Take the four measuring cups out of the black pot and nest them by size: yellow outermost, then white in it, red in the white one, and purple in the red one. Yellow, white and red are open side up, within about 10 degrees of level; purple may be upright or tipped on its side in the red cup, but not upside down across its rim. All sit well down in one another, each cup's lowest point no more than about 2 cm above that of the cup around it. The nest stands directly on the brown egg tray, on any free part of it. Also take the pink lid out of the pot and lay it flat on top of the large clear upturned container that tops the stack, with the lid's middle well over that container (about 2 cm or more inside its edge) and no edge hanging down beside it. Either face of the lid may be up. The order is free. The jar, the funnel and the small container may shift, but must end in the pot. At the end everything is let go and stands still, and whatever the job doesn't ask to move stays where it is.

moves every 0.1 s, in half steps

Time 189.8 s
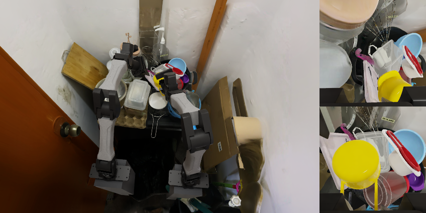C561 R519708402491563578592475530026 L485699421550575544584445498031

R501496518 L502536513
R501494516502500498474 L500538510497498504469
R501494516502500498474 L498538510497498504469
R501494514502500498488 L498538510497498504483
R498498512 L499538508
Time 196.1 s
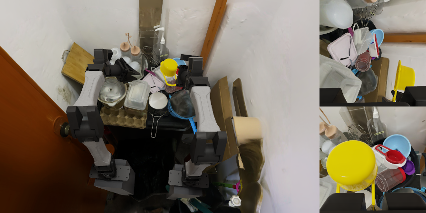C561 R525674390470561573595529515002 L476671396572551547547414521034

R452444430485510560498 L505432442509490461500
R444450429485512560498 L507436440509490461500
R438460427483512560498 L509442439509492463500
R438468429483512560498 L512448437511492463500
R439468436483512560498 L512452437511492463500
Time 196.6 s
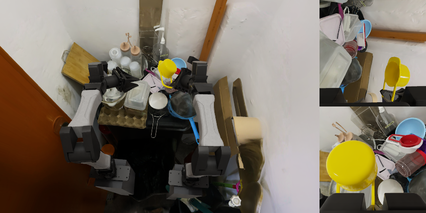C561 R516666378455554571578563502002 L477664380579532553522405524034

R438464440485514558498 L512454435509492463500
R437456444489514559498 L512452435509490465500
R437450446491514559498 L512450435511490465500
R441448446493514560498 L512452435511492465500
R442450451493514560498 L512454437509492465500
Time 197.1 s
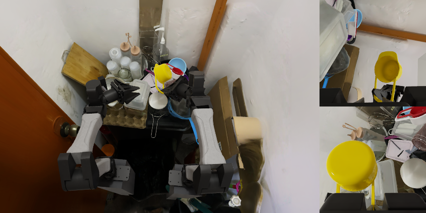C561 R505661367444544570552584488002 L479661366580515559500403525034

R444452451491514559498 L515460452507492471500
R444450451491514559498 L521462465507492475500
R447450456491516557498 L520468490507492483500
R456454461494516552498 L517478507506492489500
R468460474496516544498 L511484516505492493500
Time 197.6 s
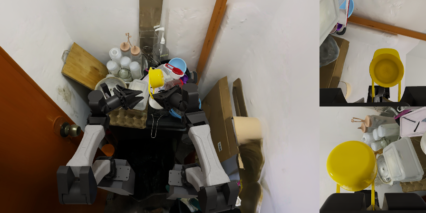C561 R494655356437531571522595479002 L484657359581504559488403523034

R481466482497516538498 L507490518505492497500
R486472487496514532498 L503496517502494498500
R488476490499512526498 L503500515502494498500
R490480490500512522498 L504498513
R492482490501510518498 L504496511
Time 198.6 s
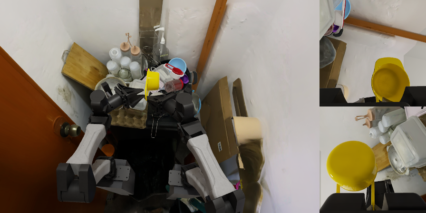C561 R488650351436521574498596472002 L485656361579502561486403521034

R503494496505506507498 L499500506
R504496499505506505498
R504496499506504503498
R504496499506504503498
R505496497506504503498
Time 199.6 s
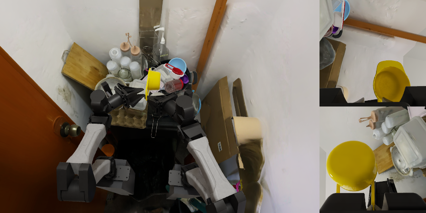C561 R488649351438517576495597475002 L485656361579502562486403521034

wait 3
L507500503
L513500508
L525498519
L530494526
L522486522
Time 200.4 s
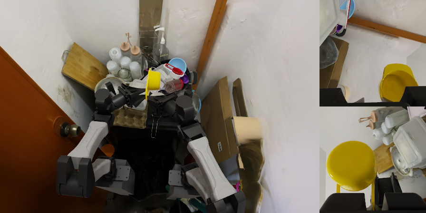C561 R488649351438517577495597475002 L489659363580505560487404525034

L518474524508496500500
L514468521512496500500
L519470520512496500500
L517474517510498500500
L512478514510498500500
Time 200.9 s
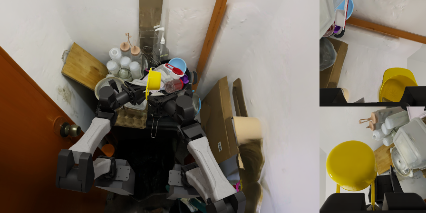C561 R488649351438517577495597475002 L492659366579504561487404524034

L511476516508498500500
L511476516510498500500
L514474515510498500500
L510476512510498500500
L505476507508498500500
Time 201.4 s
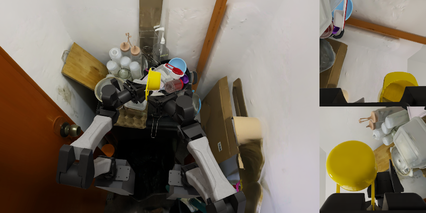C561 R488649351438517577495597475002 L494659368579504561487404524034

L503476507508498500466
L503476505508498500466
L503480505508498500480
R500490502 L504486503
R500490500 L502486502
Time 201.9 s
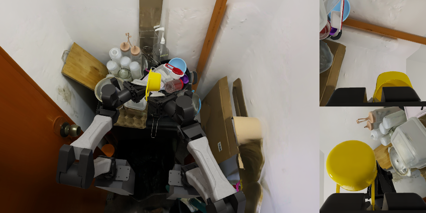C561 R488650351438518576495596473002 L494657369579503562486403522002

R500492500 L502488502
R500494500 L502490500
L502494500
hold
hold
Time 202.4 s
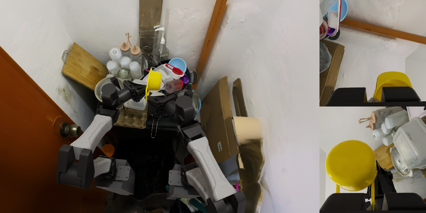C561 R488649351438517577495597475002 L494656369579502562486403521002

hold
R498500500498498500528
R498500500498498500528
R498500500498498500523
hold
R500506502
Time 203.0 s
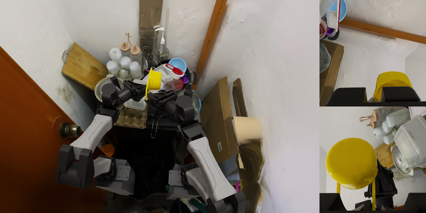C561 R488648351437516576495597475031 L494655369578502562486403520002

R500506502
R500506502
R507504495
R512502488
R528496479502500498500 L493506495499502504499
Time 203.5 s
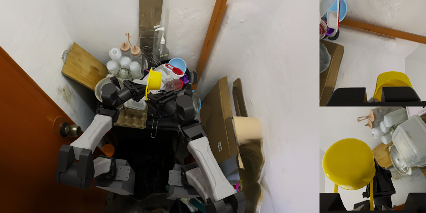C561 R489649350437518575495596473031 L494656369578502562486403520002

R542490471505498495500 L488510490500502510499
R558494484512494488500 L475520479502502523499
R563502500514486478500 L462528466502502533499
R563510522520480471500 L453530457503504539499
R557514531522472468500 L452538450502508545499
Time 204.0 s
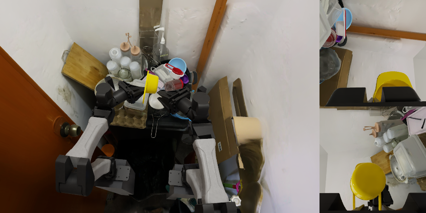C561 R503647353439518577504598480031 L488657366576511564501401515002

R537516521520472471500 L466542455497508538499
R539514520522470471506 L466552453495510540499
R545508523526470468506 L463558448492510541499
R541504522526476472500 L466548453493508535499
R546510527526476470500 L465544449497508536499
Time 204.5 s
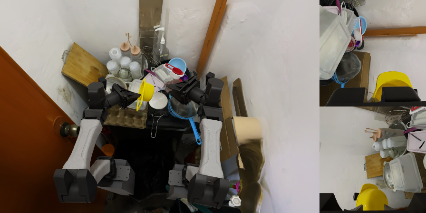C561 R513649361432521571523597493037 L480664361572528563526404514002

R548514527526474470500 L464546444497508538499
R546510527523478474500 L466540451496508534499
R551514532524480472500 L462540452497506536499
R551516530524478470500 L456544451499506540499
R545512529521480473500 L459540456497504536499
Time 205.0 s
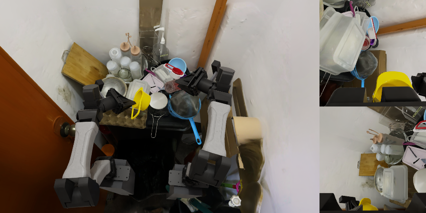C561 R522649369428523565537592508037 L474669355567541562545411511002

R551518532522480471506 L457542459499502538499
R553524532522478470506 L454546463499502540499
R545520529519482473500 L459542470497502536499
R542534536522482471500 L452544475499502540499
R533542541522478470500 L447548478500502545499
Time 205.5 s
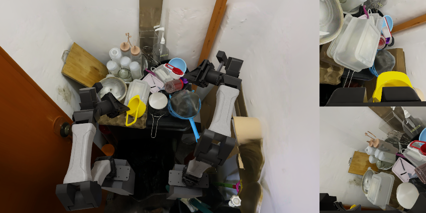C561 R533651379425528561552581527043 L465675350556556562566425508002

R526536535517482475500 L457540482500502535499
R517548542517482475500 L454542483500500535499
R504558542519482473500 L452542485501500537499
R502552545519484473500 L456540486502500535499
R500560555520486471500 L454544485501500537499
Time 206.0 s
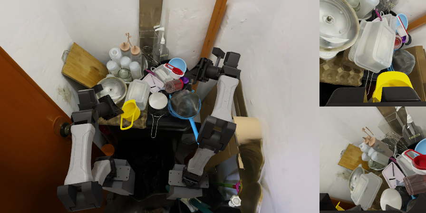C561 R536659388423532555559569542043 L458681350543564564581442504002

R501564561522486468500 L450550483499500538499
R503560560522488470500 L452552483497500536499
R506564568524488468500 L450558483495500536499
R507566572527488466500 L448562484497500538499
R507560571527488466500 L452558487498498534499
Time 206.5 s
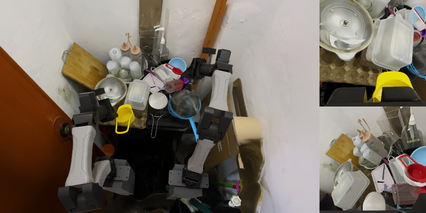C561 R534670398422538551563555556043 L450689348528571564592461502002

R507562572527488466500 L451564499500498533499
R508564577529486465500 L451568513502500531499
R509560571527488466500 L454566518503500527499
R509566571527488466500 L457570524504500523499
R508566569525488466500 L460570529505498519499
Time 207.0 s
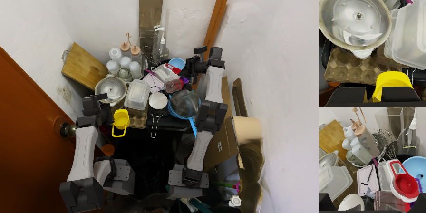C561 R533679409424543548564537567043 L443699349518575564597476502002

R508560569524488468500 L464568530505498517499
R506556564522490470500 L471552525504498513499
R507550550519492473500 L478534520506500509499
R509544540515494476500 L483522517505500507499
R510538534512494480500 L488522510
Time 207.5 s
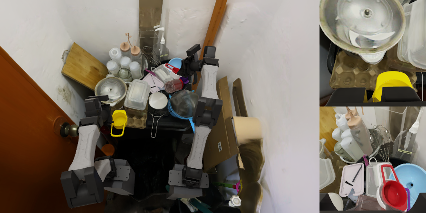C561 R533688419427548548562519576043 L439708354512575565599483501002

R510534532511496484500 L491524504
R508532524507498487500 L492524499
R505532517502498488500 L493520495
R504532521504498489500 L495518493
R502532521504498489500 L498518491
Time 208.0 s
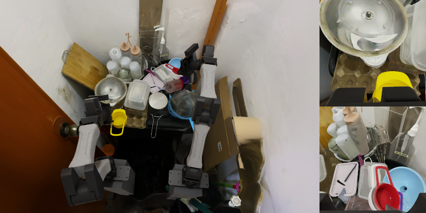C561 R533690423428549549560510579043 L438709356511574566599485500002

R503534517502498488500 L498518489
R503530515502500490500 L498518489
R504524511500500492500 L500516490
R505522505 L501508494
R505520505 L500504498
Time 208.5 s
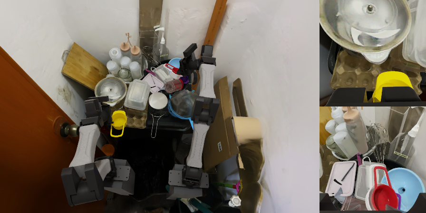C561 R533691425429550549559507580043 L438711354511575565599484501002

R506524503
R506522503
R504520503
R502514502
R500506502
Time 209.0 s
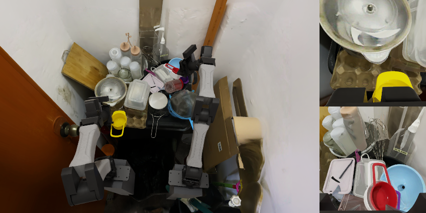C561 R534694425430553549560507580043 L438711354511575565599484501002

hold
hold
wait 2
R493504503502498502500 L499504506502500500499
R486510508501496504500 L497510514504498501499
R475520514501494504500 L495518526506498499499
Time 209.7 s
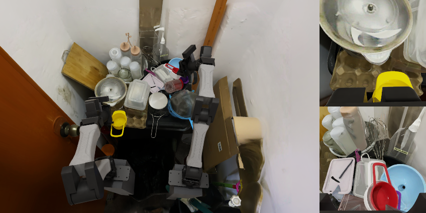C561 R533695425430553548560507580043 L437712355511575565599484501002

R466526520503494505500 L494522533510498500499
R470518519503494505500 L494512531510498500499
R472506519505496505500 L494506533512498500499
R480502519505498505500 L496502534512498500499
R480498519505500505500 L496506532510498500499
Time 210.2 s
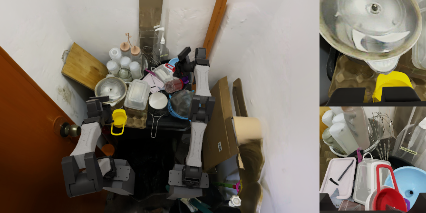C561 R528701427428553545557508582043 L436717360510573568599485501002

R487494518506500503500 L498506524508498500499
R487494518506500503500 L499506518506498499499
R485496517506500503500 L499506516506498499499
R485498515 L499510514
R489498514 L500510510
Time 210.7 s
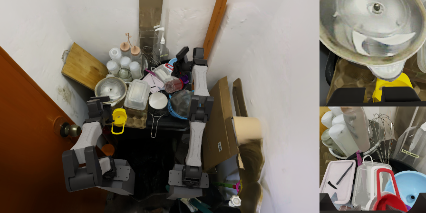C561 R526701429428552545557507582043 L436719362510571569599485501002

R496498511 L500508508
R500494510 L503508505
R502492511 L504508503
R502492511 L502508498
R502492511 L502506498
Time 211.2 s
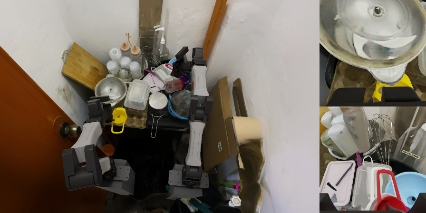C561 R525702430427552545557508582043 L435719364510570571599485501002

R501494506 L503506496
R499496504 L503506496
L503506496
L503506496
L503506496
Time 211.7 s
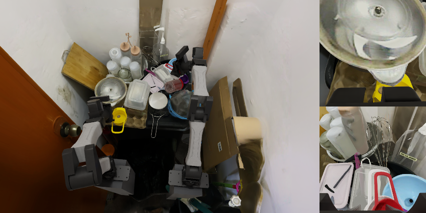C561 R525701431428551547557506582043 L436720364510570571599485501002

R499502496 L503506496
R499502496 L501506496
L501506496
L501504496
R500496498 L501504496
R500496498 L499504496
R500496498 L499504496
R500494498500500500490 L501504496498500500525
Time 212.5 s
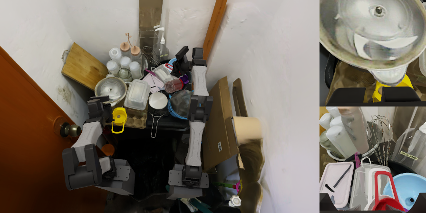C561 R525702431427551546557507582039 L436720364510570571599485502004

R503494496500500502490 L501504496498500500525
R501494496502500502491 L501502496498500500520
R497494493502500500494 L499490504
R495490493502500500491 L498484510
R496472499506500499500 L498484510
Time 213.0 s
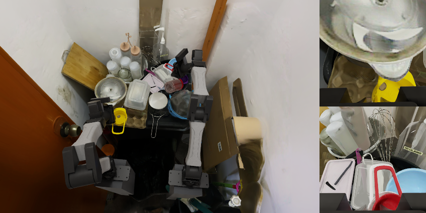C561 R524705430427551545557510582023 L436722362510572569599484502026

R498466500508502500491 L498484510
R498470498506502499500 L499484508
R500468498506502499491 L499484508
R500468500509502498500 L499486508
R500470500509502498489 L499492506
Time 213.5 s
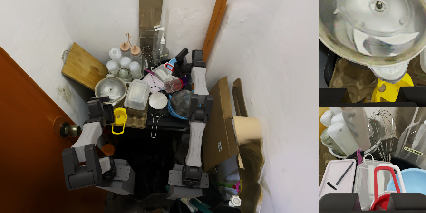C561 R524705429427551545557510582009 L436721363510571570599484502026

R498470500507502497491
R500472500506502499492
R500472502506502499492
R500472502506502499492
R500472502
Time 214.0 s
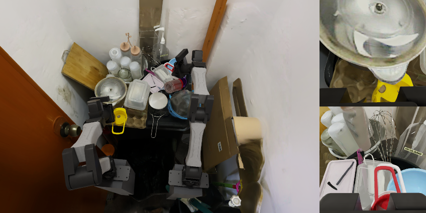C561 R524704428427551546557510581008 L436720363510570570599484502026

R500472502
R500474502507500497493
R499482504
R499492504
hold
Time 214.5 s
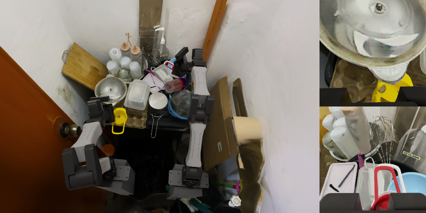C561 R524701428427550547558507581008 L436720363510570570599484502026

R501502504
R502502502
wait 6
R500492500 L499494496
R501484496 L500486492
R501464486 L498464479
R499450473 L497446471
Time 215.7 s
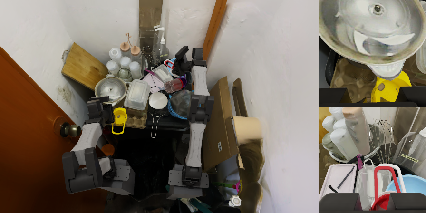C561 R524699429428550548558506582008 L436717362509570571599485502026

R500434445496496499493 L498420465506500501500
R504420423498494498493 L501406462508502501500
R505428405500490498493 L506408458507504503500
R505450395498488498493 L509416461506504503500
R512474394496488497493 L511426461504504503500
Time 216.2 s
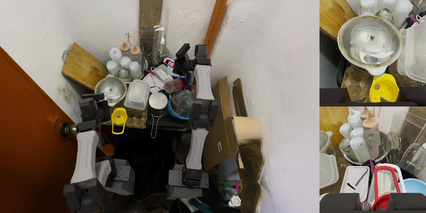C561 R524684416427550547554500584008 L435697357507561579599487502026

R513492397494488497493 L513432462504504503500
R511496396494486499493 L511430465504504503500
R509490396496484499493 L510426467506502503500
R504490421498488502493 L507448475
R499492418498488502493 L509448475504502503500
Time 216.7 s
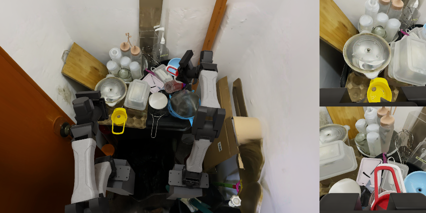C561 R527680400427553543549496587008 L437681353506554584599489500026

R492496413496486501493 L509444473504502503500
R488500398494484499493 L509428471507504503500
R479504396496484499493 L509414471513502505500
R470512397498484500493 L509414471513502505500
R462520399496484499493 L509420471509502506500
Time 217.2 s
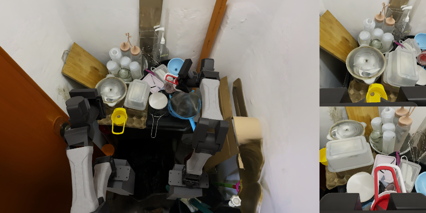C561 R525679383426555538542493591008 L438664349505545589600491498026

R470518431496488501493 L506452479
R463522438498488502493 L506454479504500503500
R457528435498488500493 L506452477504500503500
R450534421498486500493 L507432475507500503500
R460522442498490498493 L505444483506500503500
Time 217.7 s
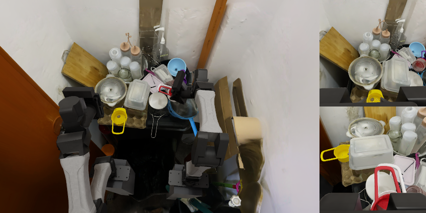C561 R517683370423556532534493594008 L439652345505538592600494497026

R465522449503492496493 L505446483506500501500
R465526447503492494493 L505452483502500502500
R458538431499492494493 L506440481504500503500
R467530447497494495493 L505452487
R467528449499496496493 L501456486504498501500
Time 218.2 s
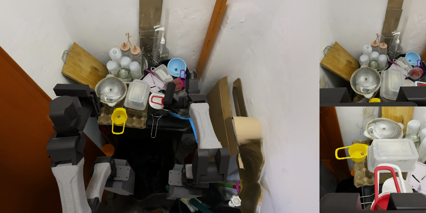C561 R508685358423557528525487596008 L441636341505529596600497496026

R465532449499496496493 L501462486502496500500
R458538433497494495493 L503452486504498503500
R467530449494496497493 L504464491
R462530462496498497493 L497476493
R453536469497500495493 L494488497496496501500
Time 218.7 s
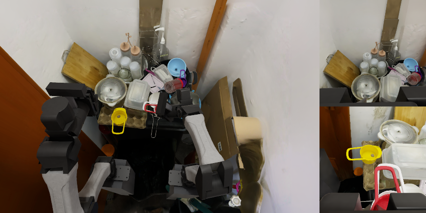C561 R500689348422558524518483597008 L442626338505523597600499495026

R443542465497498495493 L496490499
R432542473495500495493 L498496502
R430540491496504497493
R426540503496506497493 L500508502
R450536507494508497493 L502508502
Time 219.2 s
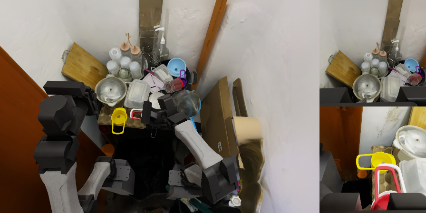C561 R485693342422559520511481598008 L441624337504523597600499496026

R451540511494510497493 L501506504
R444544508494508497493 L501504504
R430550505495506495493 L500504502
R445546502493504497493
R454540506494506497493
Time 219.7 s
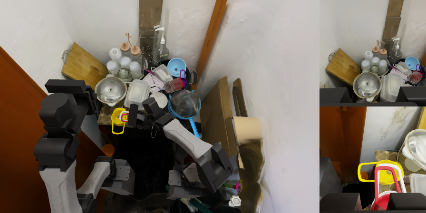C561 R472698341423561518508481598008 L441625338503526597600499497026

R461532511496508497493
R458530508496506497493
R458528504494504497493
R466518508496504499493
R474512509
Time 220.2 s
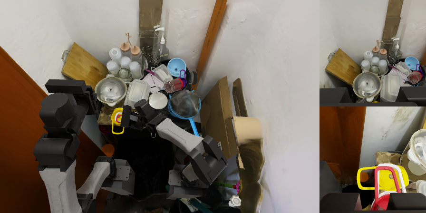C561 R464702342424562519509481598008 L442625338504526597600499497026

R478512508
R481514505
R479518504
R479518502
R481518503
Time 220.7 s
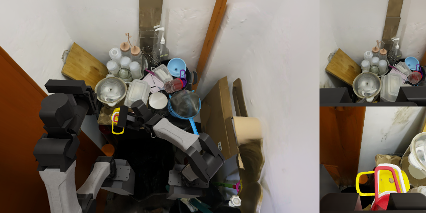C561 R461703343424561520509480598008 L442625338504526597600499497026

R487514504
R491512504
R495512503
R496514501
R498514502
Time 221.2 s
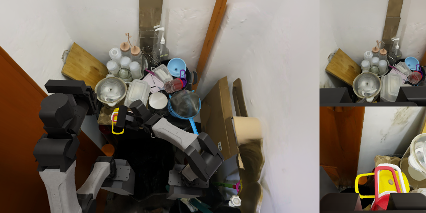C561 R460703343423561520510480597008 L442625338504526597600499497026

R498516500494502497493
R498514500
R498508500
hold
hold
